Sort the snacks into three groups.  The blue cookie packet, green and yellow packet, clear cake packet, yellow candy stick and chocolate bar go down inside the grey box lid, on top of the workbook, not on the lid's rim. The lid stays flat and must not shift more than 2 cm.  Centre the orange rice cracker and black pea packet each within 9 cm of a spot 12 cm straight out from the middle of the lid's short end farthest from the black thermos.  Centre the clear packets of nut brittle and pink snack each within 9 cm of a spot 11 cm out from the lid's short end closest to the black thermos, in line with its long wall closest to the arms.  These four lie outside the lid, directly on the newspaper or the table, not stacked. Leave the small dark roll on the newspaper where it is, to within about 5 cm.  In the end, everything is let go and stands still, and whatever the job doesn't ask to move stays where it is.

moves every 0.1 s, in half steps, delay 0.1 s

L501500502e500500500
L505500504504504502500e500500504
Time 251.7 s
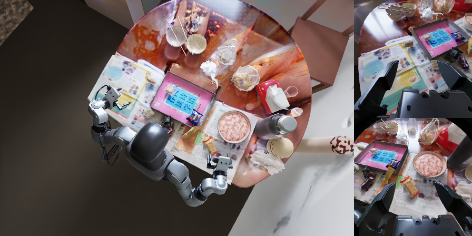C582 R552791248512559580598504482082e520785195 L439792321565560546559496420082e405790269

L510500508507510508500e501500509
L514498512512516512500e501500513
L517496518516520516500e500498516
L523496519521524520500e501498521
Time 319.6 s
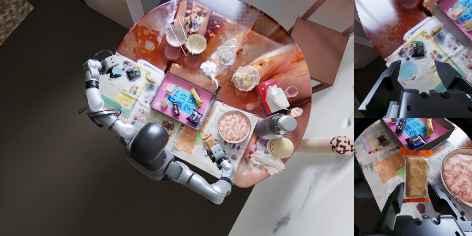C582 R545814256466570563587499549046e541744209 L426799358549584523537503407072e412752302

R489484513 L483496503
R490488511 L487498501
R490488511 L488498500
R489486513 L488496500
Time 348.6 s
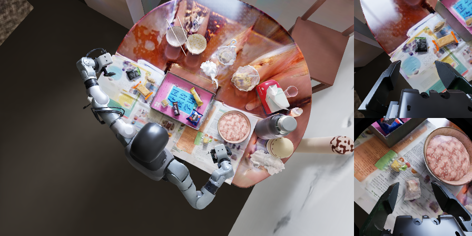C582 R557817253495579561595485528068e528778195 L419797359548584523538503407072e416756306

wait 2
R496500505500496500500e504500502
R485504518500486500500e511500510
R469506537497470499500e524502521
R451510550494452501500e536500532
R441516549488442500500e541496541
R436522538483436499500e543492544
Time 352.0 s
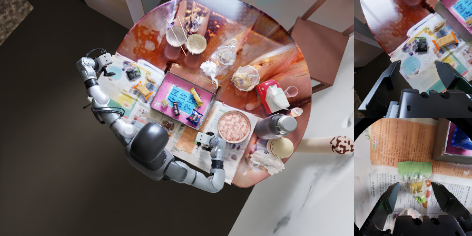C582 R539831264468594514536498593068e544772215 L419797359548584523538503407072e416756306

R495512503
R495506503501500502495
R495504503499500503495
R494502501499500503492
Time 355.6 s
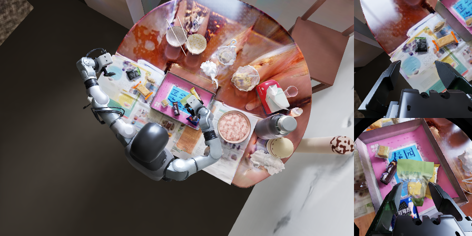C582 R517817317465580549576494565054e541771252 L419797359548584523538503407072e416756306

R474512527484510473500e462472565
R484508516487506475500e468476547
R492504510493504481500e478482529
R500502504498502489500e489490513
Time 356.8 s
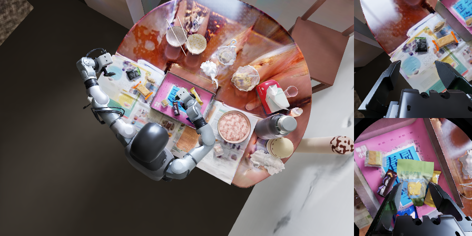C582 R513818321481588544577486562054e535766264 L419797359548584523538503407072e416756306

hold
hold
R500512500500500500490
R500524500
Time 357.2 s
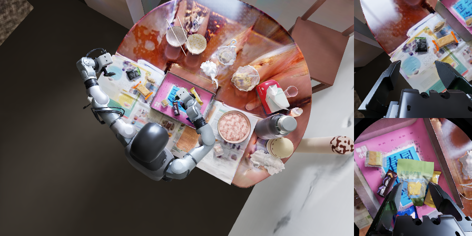C582 R513818321480588543577487562053e534767264 L419797359548584523538503407072e416756306

R500532500
R503536501
R503534501500500500460
R502536499
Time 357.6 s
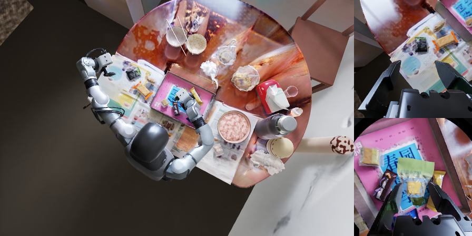C582 R513824321480588544577487562051e534769263 L419797359548584523538503407072e416756306

R502530499
R499524498
R500518500
R501516497
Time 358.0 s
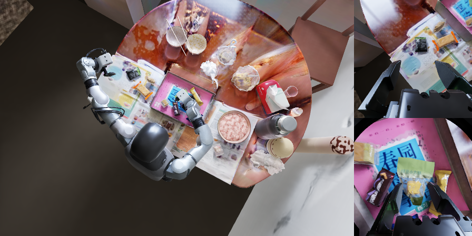C582 R513827321480588544577487562051e533771263 L419797359548584523538503407072e416756306

R501512497500500500518
R500508496500500500518
R501506497499500498515
R501504497
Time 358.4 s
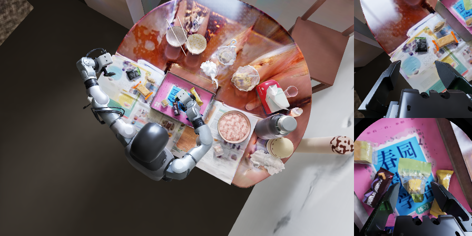C582 R513828321480588544577486562067e532772263 L419797359548584523538503407072e416756306

R500504496
R501504497
hold
R499492498
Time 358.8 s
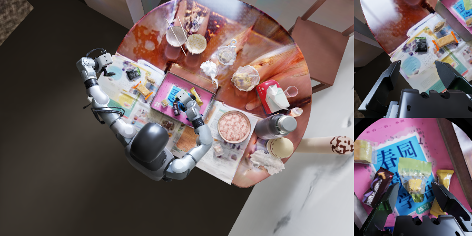C582 R513829321481588544577486562068e533771263 L419797359548584523538503407072e416756306

R499482498
R497448499
R498420501
R518414483
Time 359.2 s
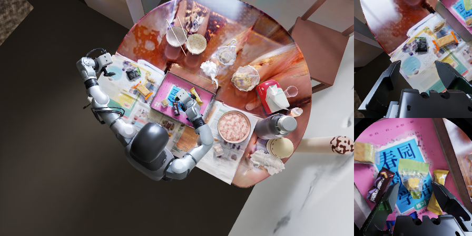C582 R514821321482588544577484562068e535768262 L419797359548584523538503407072e416756306

R534424463
R554430447
R555428439499496505500
R532452460
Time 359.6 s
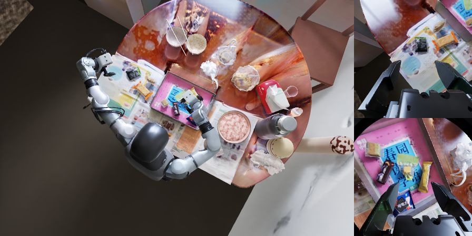C582 R525808313483589543578485561068e541760257 L419797359548584523538503407072e416756306

R502476485500496504500
R488492500
R495494503
R497494502
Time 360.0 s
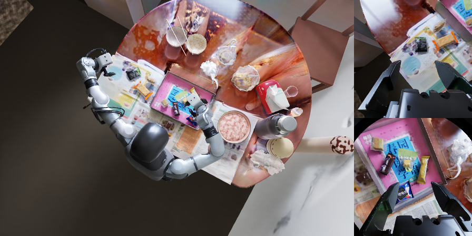C582 R525806311481588543577487562068e544757253 L419797359548584523538503407072e416756306

R498494504
R499496503
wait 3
R506498499501502502500e503502493
R522498494501510506500e509506483
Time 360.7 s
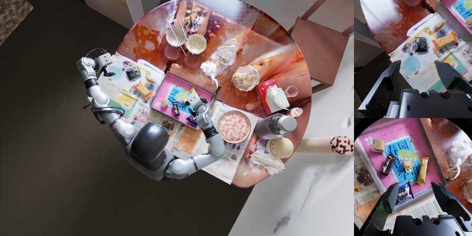C582 R525805311480588543577487562068e544758251 L419797359548584523538503407072e416756306

R549496485501520513500e514514466
R580494473501532518500e520518451
R606490462503542517500e520518437
R623484445503548517500e519514426
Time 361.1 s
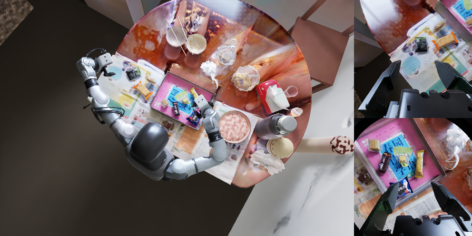C582 R537805306479586546588496547068e547760244 L419797359548584523538503407072e416756306

R635478426504550514500e514510417
R640472407503552510500e509502413
R636464393502550503500e501492416
R625454386500546500500e496482423
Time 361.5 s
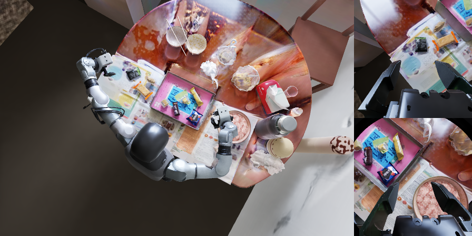C582 R560803289488585551599504516068e548761230 L419797359548584523538503407072e416756306

R610448388500542496500e492476432
R589446396498536492500e489472443
R568448411497528490500e488474453
R550456431497520490500e489476467
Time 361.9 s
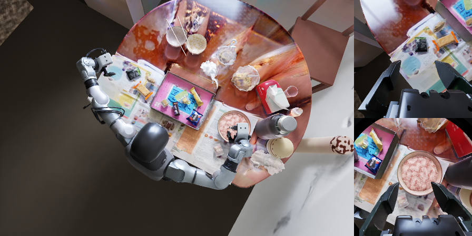C582 R577794270502586551600502494068e547757219 L419797359548584523538503407072e416756306

R531470454498514492500e492484479
R517486474498508497500e496492489
R508494486
R507500489
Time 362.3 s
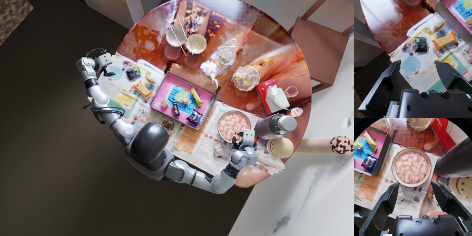C582 R580790266506585552599500489068e546755216 L419797359548584523538503407072e416756306

R507502489
R506502490495502496500
R504504488495502499500
R503502493
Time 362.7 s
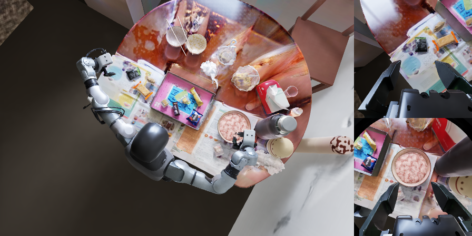C582 R580790265507586551599499488068e546755216 L419797359548584523538503407072e416756306

R504502495
R502502496
hold
hold
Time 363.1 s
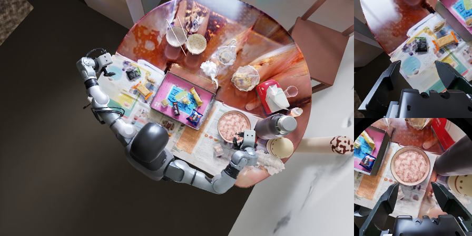C582 R580790265507586550599499488068e546755216 L419797359548584523538503407072e417757307

hold
L520512502499510503500e503500501
L568544504497536511500e518508515
L633582500499572522500e541518529
L684602484503600524500e559522537
L700596460508614521500e568522536
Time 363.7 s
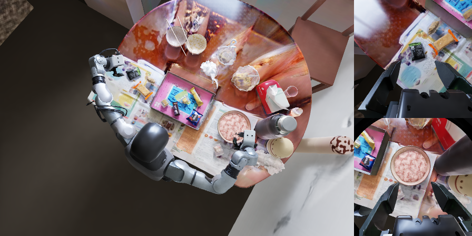C582 R580790265507587550599499488068e546755216 L440808358547588505503505400072e422759310

L679574444511606514500e566516528
L621544453510576508500e545508517
L559520474507540503500e523502507
L521504492504514500500
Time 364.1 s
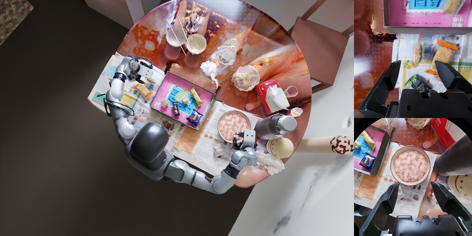C582 R580790265507587550599499488068e546755216 L463819349539591487454507411072e431761314

L509496499
L509494499
L507494503
L507494503
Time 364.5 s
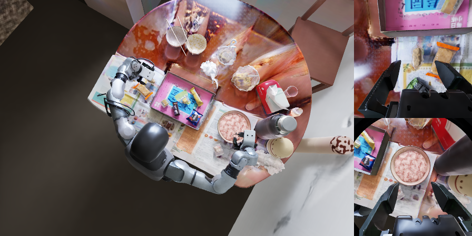C582 R580790265507586550599499488068e546755216 L464819349539591487453508412072e432761315

L504496502
L504496502
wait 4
L502506499500500500495
L503512498500500500495
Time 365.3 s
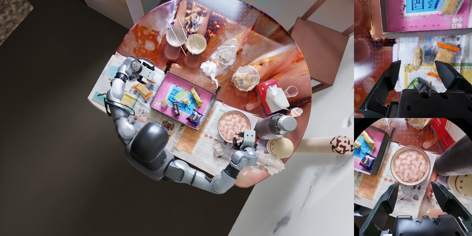C582 R580790265507586550599499488068e546755216 L464819349539591488453509412070e432762315

L503522498500500500492
L502532496498500501492
L501526497500500500492
L502524499500500500492
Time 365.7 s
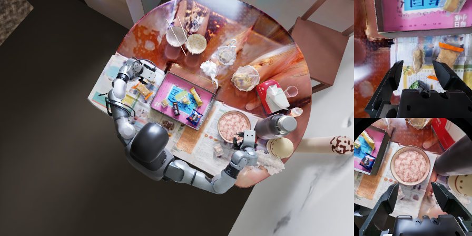C582 R580790265507586550599499488068e546755216 L465823348538591487452508413059e433764315

L503526498500498500492
L502524499500498500493
L502518499
L502518499
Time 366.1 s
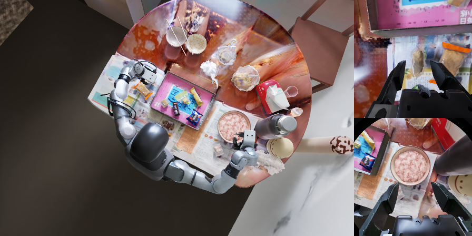C582 R580790265507586550599499488068e546755216 L466827348538592487451508413050e435766315

L502516499
L502510499
L500504500499498498495
L499504498499498498495
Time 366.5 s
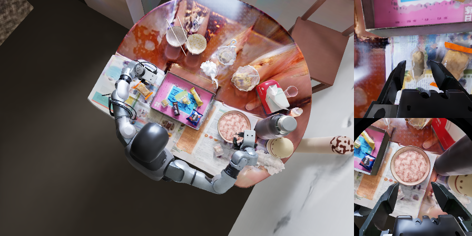C582 R580790265507586550599499488068e546755216 L466829348538592487451508413048e435768315

L499504498499498498492
L499502498499498498492
L498502497497498499492
L499502498497498499492
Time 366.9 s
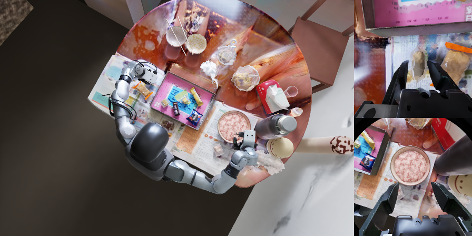C582 R580790265507586550599499488068e546755216 L466829348539591488452509413037e436768315

L497502499498500501492
L498500501500500500492
L500500500500500500492
L499500498500500500492
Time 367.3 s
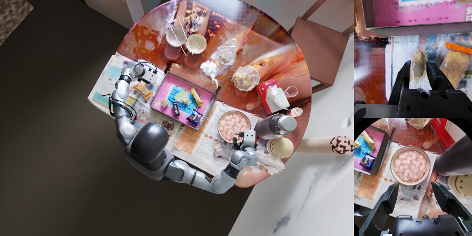C582 R580790265507586550599499488068e546755216 L466829348539591487452508413028e436769315

L499500498500500500492
L500500500500500500495
L499500503501500502495
L498492501501500502506
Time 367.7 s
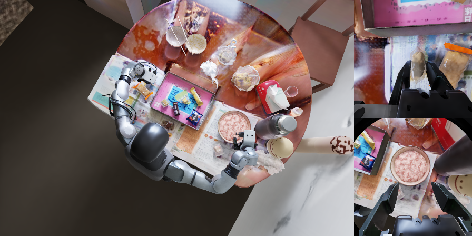C582 R580790265507586550599499488068e546755216 L466829348539591487452508412028e435768315

L500482500
L501462497
L499450498
L498442497
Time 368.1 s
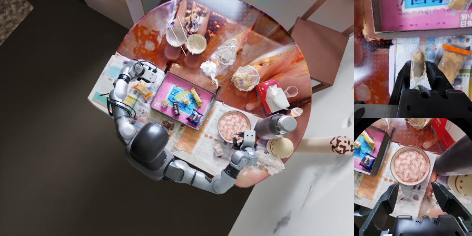C582 R580790265507586550599499488068e546755216 L466822349540591489453510412028e433763315

L500444493
L517444478
L537446464
L536466462
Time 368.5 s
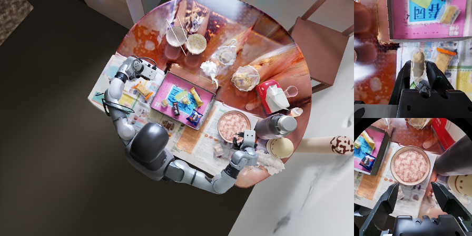C582 R580790265507586550599499488068e546755216 L469811347540591489453510412028e430756314

L525486471
L517496481
L516492488
L515492491
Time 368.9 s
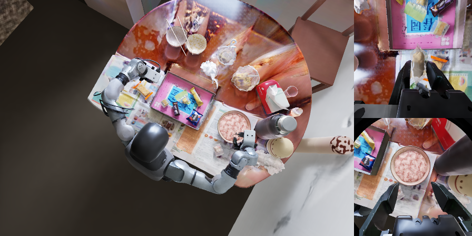C582 R580790265507586550599499488068e546755216 L473809342539591487453507412028e429752313

L514492492
L512492493
L512492493
L510494494
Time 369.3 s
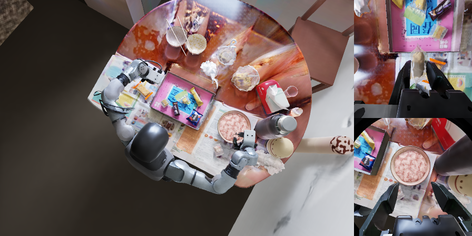C582 R580790265507586550599499488068e546755216 L474808341539591487453507412028e429751313

L511494496
L511492496
L511492496
L511492496
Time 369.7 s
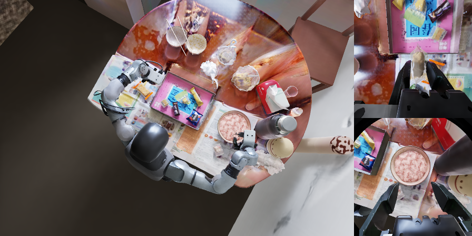C582 R580790265507586550599499488068e546755216 L475807340538591487453507412028e429751313

L510494497
L511492496
L511492496
L511492496
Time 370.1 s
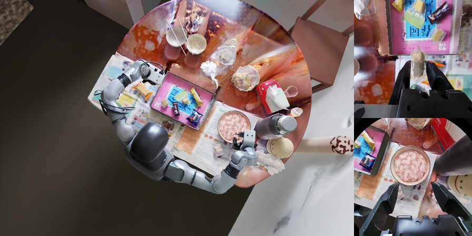C582 R580790265507586550599499488068e546755216 L476807340538592487453507412028e429750313

L511492496
L512492497
L512492497
L512492497
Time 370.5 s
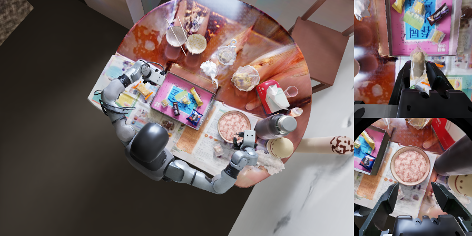C582 R580790265507586550599499488068e546755216 L477806339537592487453507412028e429750313

L512492497
L511492498
L511492498
L511494498
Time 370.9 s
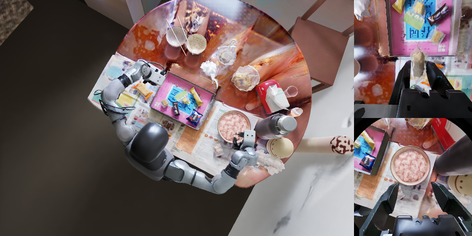C582 R580790265507586550599499488068e546755216 L477806339537592487453507412028e429750313

L510494497
L508496498
L504498500
hold
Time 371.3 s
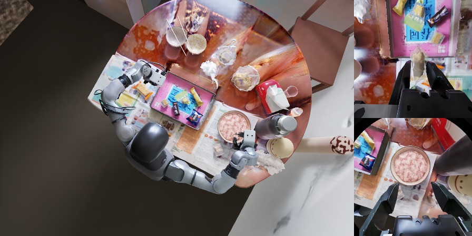C582 R580790265507586550599499488068e546755216 L478806339538592487452508412028e429750313

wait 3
L505500501e503500501
L523498503502498496500e509502504
L544498504504496491500e519502508
L568498504505492485500e529504510
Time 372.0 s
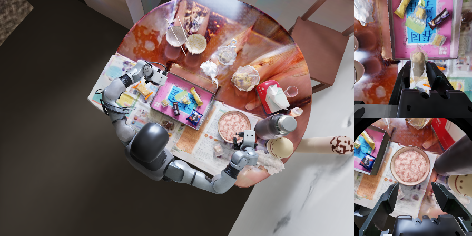C582 R580790265507586550599499488068e546755216 L482805339540591489453511413028e432750314

L592496501505490481500e540508513
L608494498506488478500e549510512
L620494491505486476500e558512512
L628494480503482475500e563514509
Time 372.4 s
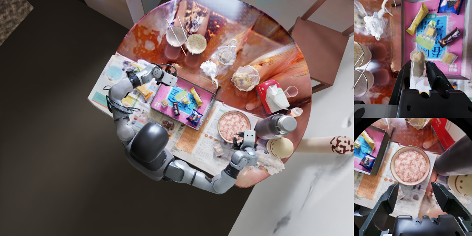C582 R580790265507586550599499488068e546755216 L501805338552586495458520412028e440752315

L631496466500480477500e569518503
L628498454497480479500e573522498
L622502439494480482500e577524492
L610506427492478486500e575524485
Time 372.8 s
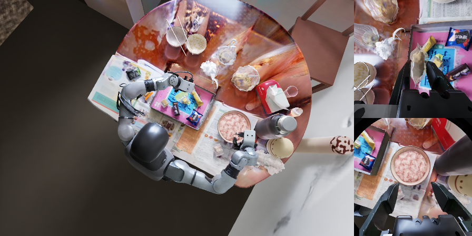C582 R580790265507586550599499488068e546755216 L526805328563578499469524408028e454756315

L597512412490480492500e576524478
L580516401489482497500e571526471
L563520390488486503500e568526466
L545520384488488507500e563526460
